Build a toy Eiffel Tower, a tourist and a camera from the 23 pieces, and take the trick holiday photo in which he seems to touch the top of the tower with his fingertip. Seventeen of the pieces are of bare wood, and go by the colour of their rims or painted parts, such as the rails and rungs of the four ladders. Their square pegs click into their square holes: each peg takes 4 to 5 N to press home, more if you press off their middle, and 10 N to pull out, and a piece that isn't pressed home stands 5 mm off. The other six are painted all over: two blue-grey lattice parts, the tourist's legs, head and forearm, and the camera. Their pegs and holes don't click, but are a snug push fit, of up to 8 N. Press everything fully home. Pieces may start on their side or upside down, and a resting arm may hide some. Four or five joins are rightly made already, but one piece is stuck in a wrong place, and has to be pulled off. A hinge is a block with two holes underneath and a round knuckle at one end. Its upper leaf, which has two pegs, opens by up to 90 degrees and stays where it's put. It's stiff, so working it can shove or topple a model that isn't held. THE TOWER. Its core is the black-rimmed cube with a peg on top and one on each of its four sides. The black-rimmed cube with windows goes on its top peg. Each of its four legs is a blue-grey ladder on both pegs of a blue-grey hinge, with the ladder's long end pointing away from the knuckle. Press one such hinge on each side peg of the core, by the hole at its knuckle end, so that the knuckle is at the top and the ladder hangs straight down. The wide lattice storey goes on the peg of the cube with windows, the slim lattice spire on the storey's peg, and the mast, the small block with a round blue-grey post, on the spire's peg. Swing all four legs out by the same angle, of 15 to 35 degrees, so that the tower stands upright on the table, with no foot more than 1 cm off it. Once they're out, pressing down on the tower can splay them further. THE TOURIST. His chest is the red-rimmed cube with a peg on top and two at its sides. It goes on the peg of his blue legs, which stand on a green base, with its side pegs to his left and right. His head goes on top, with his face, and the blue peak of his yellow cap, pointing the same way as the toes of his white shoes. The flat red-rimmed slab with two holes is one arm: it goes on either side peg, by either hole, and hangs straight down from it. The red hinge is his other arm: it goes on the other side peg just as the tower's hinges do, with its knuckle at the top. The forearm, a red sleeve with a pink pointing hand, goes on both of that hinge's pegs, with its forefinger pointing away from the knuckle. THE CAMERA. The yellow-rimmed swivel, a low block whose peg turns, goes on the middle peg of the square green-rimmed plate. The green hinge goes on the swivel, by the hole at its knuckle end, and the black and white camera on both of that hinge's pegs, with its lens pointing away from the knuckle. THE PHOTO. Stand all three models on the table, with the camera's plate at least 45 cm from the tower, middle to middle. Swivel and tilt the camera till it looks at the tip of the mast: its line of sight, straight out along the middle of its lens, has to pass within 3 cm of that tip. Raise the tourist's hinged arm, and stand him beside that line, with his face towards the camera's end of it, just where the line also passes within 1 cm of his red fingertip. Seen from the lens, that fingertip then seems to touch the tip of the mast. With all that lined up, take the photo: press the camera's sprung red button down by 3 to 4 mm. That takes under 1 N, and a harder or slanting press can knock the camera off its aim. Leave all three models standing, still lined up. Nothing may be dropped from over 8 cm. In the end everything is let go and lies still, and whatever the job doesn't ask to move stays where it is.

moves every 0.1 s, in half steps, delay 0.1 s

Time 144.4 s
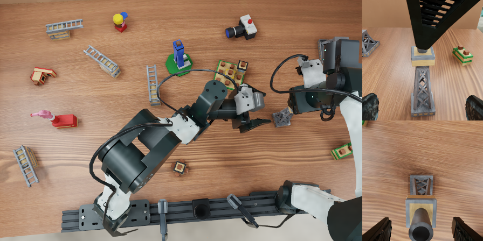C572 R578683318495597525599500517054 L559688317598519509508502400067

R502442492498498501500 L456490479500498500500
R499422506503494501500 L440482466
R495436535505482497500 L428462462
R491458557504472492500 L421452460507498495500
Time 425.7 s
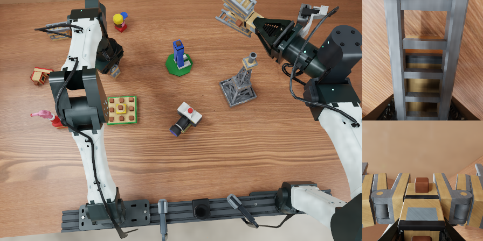C572 R541638351428505570526595520031 L440713362501600499561500580031

L502498499
L503498498
L504498499
L504496499
L504496499
L503498498
L504498499
L504498499
L504498499
L504498499
L504498499
L504498499
L504498499
R492494488502500496490 L503498498
R486490476505498489490 L503498498
R474492467512496482490 L502496499
R462496463518494477490 L503496501
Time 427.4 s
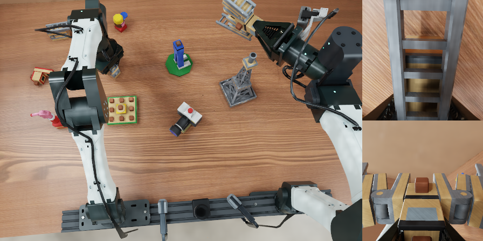C572 R540638348428508569529594519031 L440713362500600500561500579031

R445512460523492470490 L504496499
R440530459522494465490 L503496501
R456528475519498472490 L503498501
R459530475521498471490 L503496501
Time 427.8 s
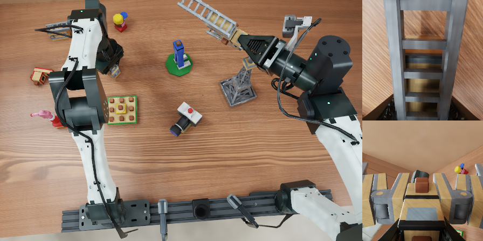C572 R529641339424512564541586532031 L440713362500600500561500579031

R456534472522498468490 L503496501
R458532471518498470490 L503496501
R458534471521496471490 L503496501
R457538469523496470490 L503496501
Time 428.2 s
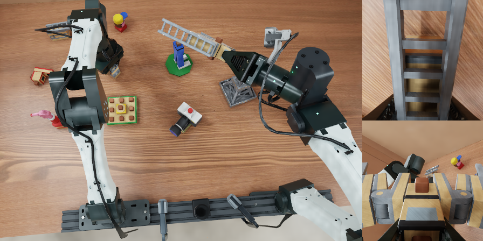C572 R522646333423517561549577540031 L440713362500600500561500579031

R462538473519498472490 L503496501
R462540470521496471490 L503496501
R461544469523496467490 L503496501
R466538472519498472490 L503496501
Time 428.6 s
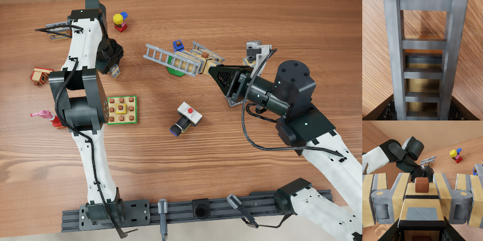C572 R515653326422522558556565551031 L440713362500600500561500579031

R468542471521496471490 L502476503
R466546468524496468490 L500456507503500498490
R472540473521496474490 L496452515507498500490
R471542472522496472490 L490438514510496498490
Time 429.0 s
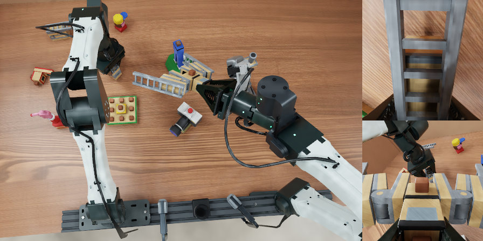C572 R508660319421529555561552560031 L441710361500600498562501578031

R470544470527494472490 L488424504508494497490
R475536474523494477490 L488428504510494498490
R478536479523496477490 L502436489513494494490
R478536479523496477490 L514442461511494488490
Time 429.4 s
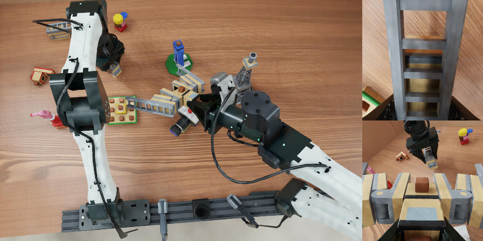C572 R504667313422533553562538568031 L442706359502600496562502578031

R475540474522494475490 L523444445507494485490
R476548475521494474490 L529440441507492483490
R475552478522494472490 L532444441508492480490
R477554477522494472490 L533446438508490480490
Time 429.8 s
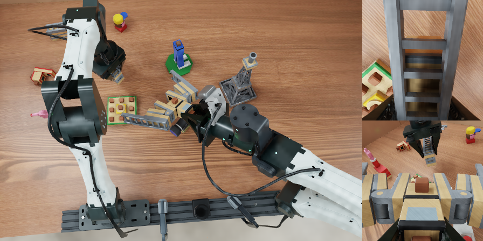C572 R498673306422536551560521577031 L448700346511599495561497579031

R478556476522492472490 L534446440507488478490
R480556478523492474490 L536446436505488479490
R481554479523492474490 L537448441505488479490
R482558481522492472490 L537450438505488479490
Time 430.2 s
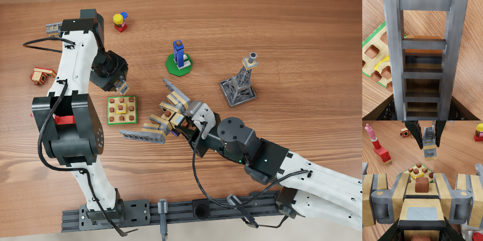C572 R495680302422539549556508583031 L453695336519598495559492580031

R482556481523492474490 L538452435502488479490
R482558481523492474490 L537452431501488477490
R481562484523492474490 L539452429501488477490
R480566489523492474490 L539452427500488476490
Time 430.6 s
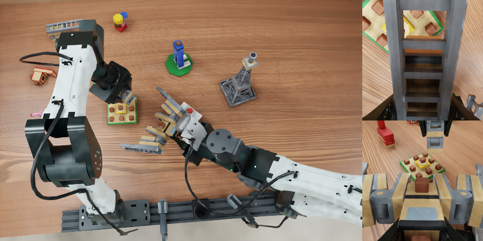C572 R492688298423542548550492587031 L459689325529596496556487582031

R483564493522492475490 L538454432500488478490
R478536496518496480490 L538456432498488477490
R473506499514500485490 L537460438500488478490
R467482506513502491490 L535464444500488478490
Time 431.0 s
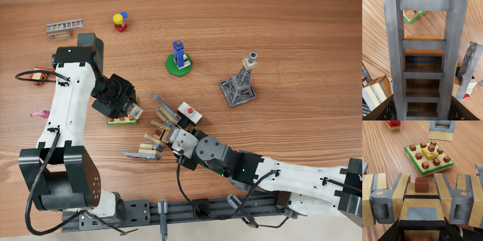C572 R489696296425547547543480588031 L464684313538592495553483583031

R466470511510504498490 L525470463500488483490
R472464512509504503490 L522474468498488487490
R478472508507506503490 L518478470498490487490
R480474506504504502490 L517478471499490488490
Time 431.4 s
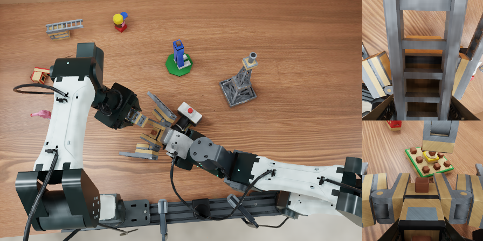C572 R487694296426546549543477587031 L468681307543590495550480584031

R480472506503504505490 L515478475499490488490
R480470509503504505490 L512480479499492491490
R485478506 L511484480499492491490
R489484505501504504490 L509486484499492491490
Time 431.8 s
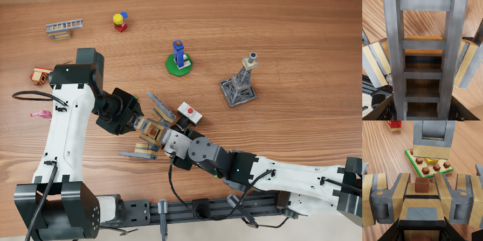C572 R486693296426547549543477587031 L470679304546589495549479585031

R493492505499502503490 L509484484499492491490
R493492505 L506486488498492494490
R493492505 L504488495499492496490
R494492502 L502490499499492496490
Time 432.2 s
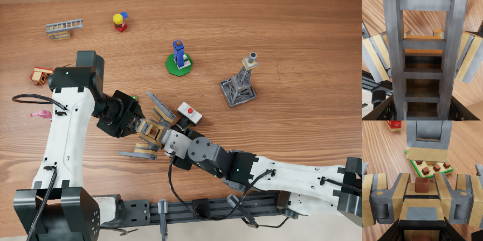C572 R486693296426547549543477587031 L471679302547588495548479585031

R494490502 L500492500499492496490
R492490503 L500492500499492496490
R492492503 L499492498501492497490
R492490503 L501492497501492497490
R492490503 L501492497499492496490
R492490503 L501492497499492496490
R492490503 L501490497499492496490
R492490503 L501490497501492497490
R493490505 L499490498501492497490
R493492505 L499490498501492497490
R495494503 L499492498501492497490
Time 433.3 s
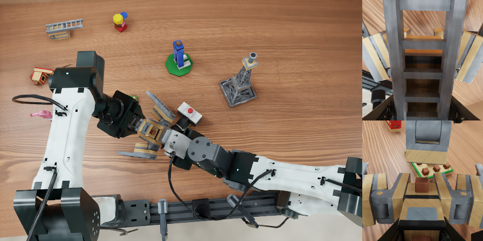C572 R486692296426546549543477587031 L471679302548588495548479585031

R497496502 L499492498501492497490
R497496502 L501492497501494497490
R497496502 L499490498501494497490
R497496502 L501490497501494497490
R497496502 L500490500501494497490
R497496502 L500490500501494497490
R497498502 L500490500501494497490
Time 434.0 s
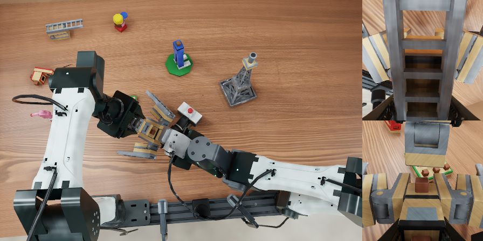C572 R485692297426546549543477587031 L471679302548588495548479585031

L500490500502494496490
L500490500502494496490
L500490500501494497490
L500490500501494497490
L500490500502494496490
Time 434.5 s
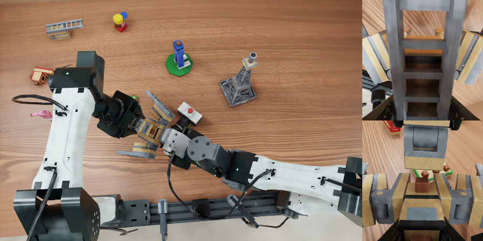C572 R485692297426546549544477587031 L471679302548588495548479585031

L500490500502494496490
L500490500501494497490
L500490500501494497490
L500490500502494496490
R498498501 L500490500502494496490
R496496501499502503490 L500490500501494497490
R496494501 L500490500501494497490
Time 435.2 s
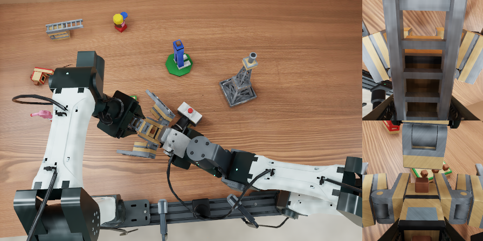C572 R485692297426546550544477587031 L471679302548588495548479585031

R496492501501504504490 L500490500502494496490
R494490499501504504490 L500490500502494496490
R494490499501504504490 L500490500501494497490
R496492501501504504490 L499490498501494497490
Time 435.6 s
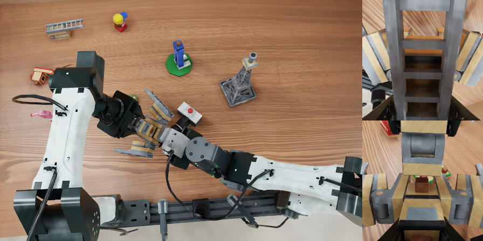C572 R484690297426544551546478586031 L471679302548588495548479585031

R496492501501504504490 L500490500502494496490
R497496499 L500490500502494496490
R498496501 L500490500501494497490
L500490500501494497490
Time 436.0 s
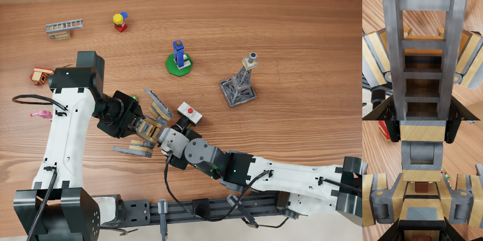C572 R484689297426543552548478585031 L471679302548588495548479585031

L500490500501494497490
L500490500502494496490
L500490500502494496490
L500490500501494497490
L500490500501494497490
L500490500502494496490
L500490500502494496490
L500490500501494497490
L500490500501494497490
L500490500502494496490
R499498498 L500490500502494496490
R499498498499500503490 L500490500501494497490
R499498498 L500490500501494497490
R499500498 L500490500501494497490
L500490500502494496490
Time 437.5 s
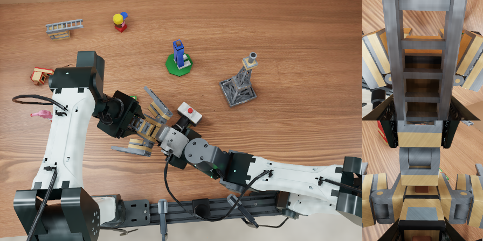C572 R483688297426542553548479585031 L471679302548588495548479585031

L500490500502494496490
L500490500501494497490
L500490500501494497490
L500490500502494496490
L500492500502494496490
L500490500501494497490
L499490498501494497490
L500490500501494497490
L500490500502494496490
L500490500502494496490
R499498498 L500490500501494497490
R496496501501500502490 L500490500501494497490
R493494500 L500490500502494496490
R493492500502498503490 L500490500502494496490
R496490501 L500490500501494497490
R496492501 L500490500501494497490
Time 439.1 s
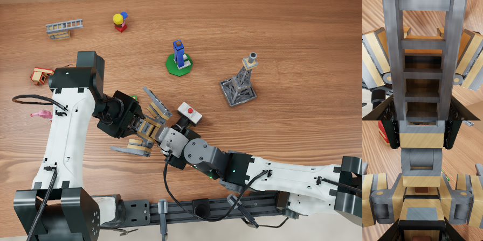C572 R483689297426541552548479585031 L470679302547588495548479585031

R496492501 L500490500502494496490
R496492501 L500490500502494496490
R497490502 L500490500502494496490
R497490502 L500490500501494494490
R497492502 L502490499499494496490
R496492501 L502490499499494496490
R498492501 L500490500502492496490
R498492501 L501490502501494494490
R498492501 L502490499501494494490
R498492501 L502490499501494494490
R498492501 L502490499501492494490
R491478501503498505490 L502498499499496498490
R486466500503498508490 L501504497497500499490
R480448499504498512490 L501506494
R474430498504498517490 L503508493494500499490
R473424499506496520490 L503508493494500499490
R473416497506496523490 L504510492493500497490
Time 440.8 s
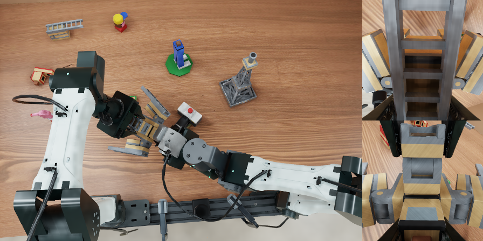C572 R481687297425541552548479585031 L470679302546588495549479585031

R471404496508496526490 L505512489492500498490
R469394497508496529490 L505512489491500497490
R470394499508496529490 L505512489491500497490
R470394499508496529490 L503512491492500498490
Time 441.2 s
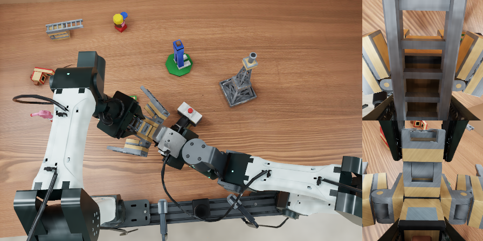C572 R481687297425540552548479585031 L470679302546589495549480585031

R477416502509498523490 L503510493493500497490
R483434504505498518490 L502506496496498498490
R487446506505500514490 L501504497
R490456507504500512490 L499502496
R493464507504502509490 L499502498
R494470509503502508490 L500500500499498498490
R496476508502502506490 L498500501
R497482507
R500486507502502503490 L498498501501496497490
R502494506501502502490
R503498508500502500490 L497496499
R503498508 L497496499
R503498508 L498496501
R502498506 L498496501
R501498504 L498496501
R502498503 L498496501
R503498505 L497496499
R502498506
R502498506
R502498506
R502498506
R502498506
R502498503
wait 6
L503498501503500505490
L503500501507500510490
L502500499509498516490
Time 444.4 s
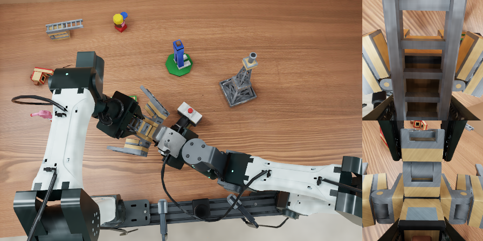C572 R481686297425540552548479585031 L470678302546589497548478585031

L500500500510496522490
L500500500510494525490
L497500499511494526490
L497502499511494526490
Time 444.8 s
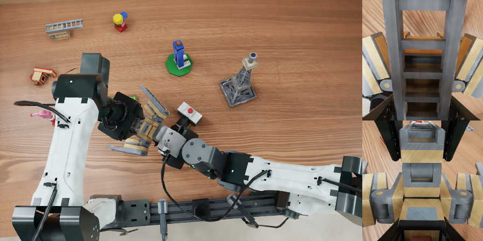C572 R481686297425540553548479585031 L470678302538593503548478585031

L497502499511494526490
L497504499511494526490
L496502501510494525490
L496502501508494522490
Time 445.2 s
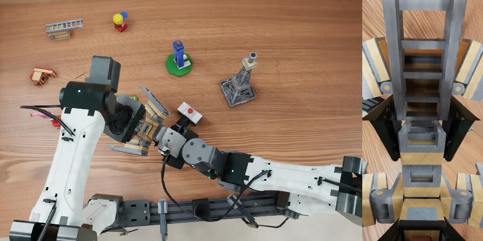C572 R481686297425540553548479585031 L471678301526596510548478585031

L496504501504496517490
L496504501504498512490
L496504501502498510490
L497504502501500509490
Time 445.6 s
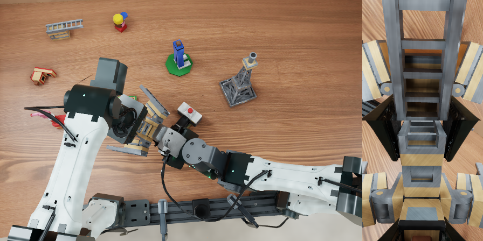C572 R481686297425540552548479585031 L471677301523597511547479585031

L497504502501500509490
L497504502501500509490
L497504502500500507490
L497504502502500506490
L497504502502500506490
L497504502500500507490
L497504502500500507490
L497504502500500507490
L497504502502500506490
L497504502502500506490
L497504502502500506490
L497504502502500506490
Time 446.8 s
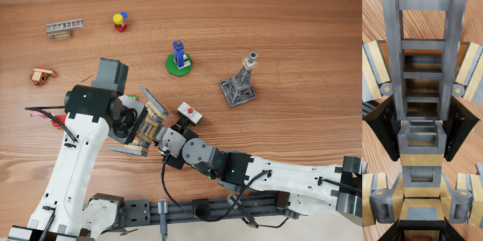C572 R481686297425540552548479585031 L471678301523597511547479585031

L498502501501500504490
L500500500500500500490
L500500500500500500538
L500500500500500500538
L500500500500500500523
hold
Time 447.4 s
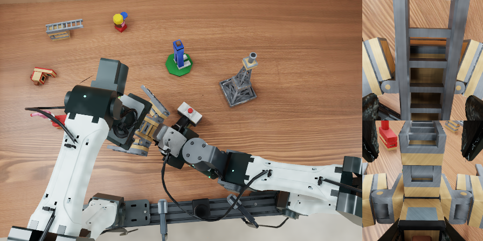C572 R481686297425540553549480585031 L471677301524596511547478585067

L496502501
L496502501
L491480501502500503500
L485460503504500502500
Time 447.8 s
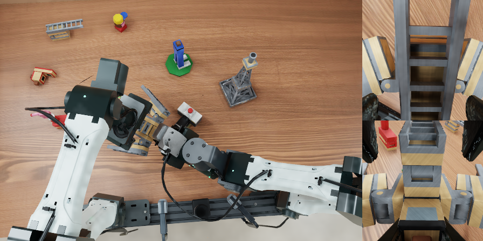C572 R481686297425540553549480585031 L471677300524596510547479586068

L481434508506500501500
L480420516509502499500
L465424544519510499500
L447432571527518501500
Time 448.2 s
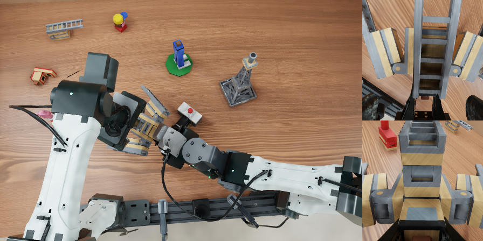C572 R481686297425540553549480585031 L467665302526595515545475586068

L437456580530524508505
L436476576531526513505
L443486569530526516500
L441492570529526517500
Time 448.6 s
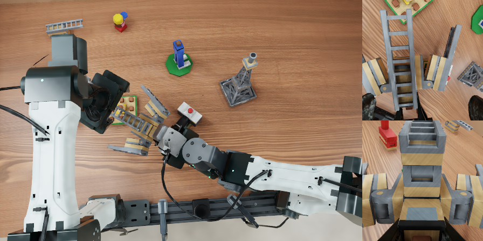C572 R481686297425540553549479585031 L458661312525593525552465578072

L438494572529524517500
L438496572529524517500
L440500571527522518500
L440502571528522519500
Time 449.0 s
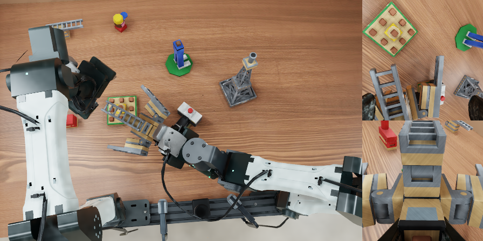C572 R481686297425540553549479585031 L449661322522590538560457567072

L440506568525522519500
L439516567522520521507
L438524565521520520507
L440530561519518521500
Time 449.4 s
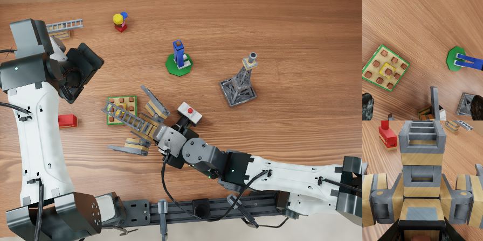C572 R481686297425540553549479585031 L439661334517584551569453554078

L441540558515518521500
L441546558515518521500
L442548557513516523500
L443552554513514523500
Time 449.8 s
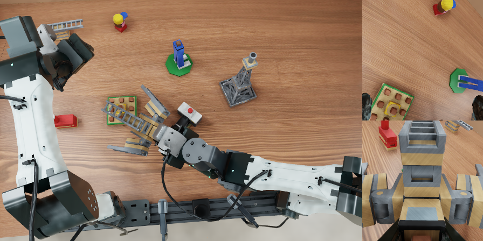C572 R481686297425540553549479585031 L430665345513578561577454543078

L443552554513514525500
L442554553512512524500
L440560551510512525507
L440564551510510525507
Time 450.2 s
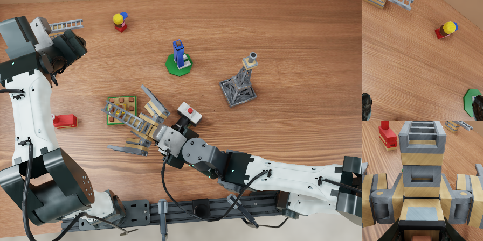C572 R481686297425540553549479585031 L421670355507572569585459534082

L442566550508510526500
L443568547507508527500
L441570548507508527500
L441572545507506527500
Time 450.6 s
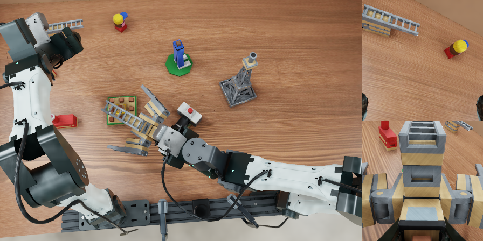C572 R481686297425540553549479585031 L413677365502565576591467525085

L439576542505504528500
L441580541503502529500
L440580539503500529500
L440584539502500530507
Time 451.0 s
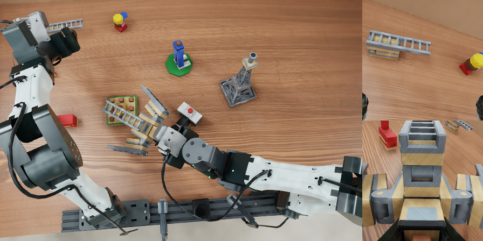C572 R481686297425540553549479585031 L406685374498557582595477519085

L439588538501498529507
L439586538501498529500
L440582537502496528500
L442568535505496528500
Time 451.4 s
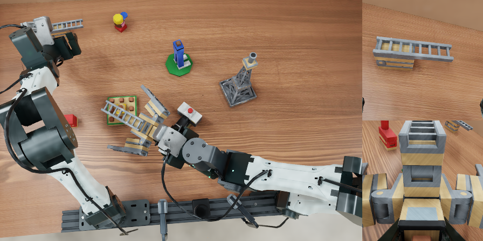C572 R481686297425540553549479585031 L400698380493554584598487516091

L446554535505496525500
L453540527503496522500
L461532527503496518500
L466526528501494516500
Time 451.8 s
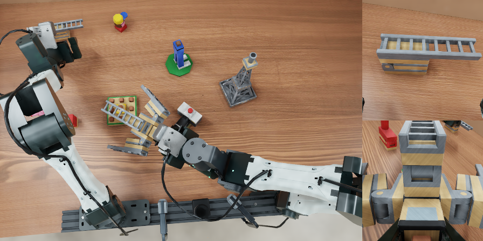C572 R481686297425540553549479585031 L396706384490551585599495515091

L468524527502494513500
L473522524501494512500
L477522523500496510500
L480516521500496510500
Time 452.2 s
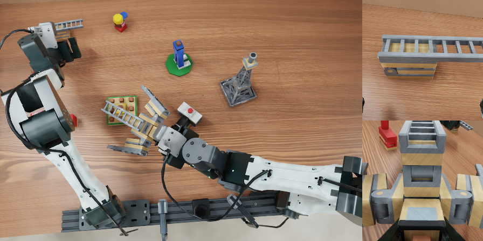C572 R481686297425540553549479585031 L394709386489551585599496515091

L482514523501496509500
L483516524501496509500
L481516525500494507500
L482516520500494507500
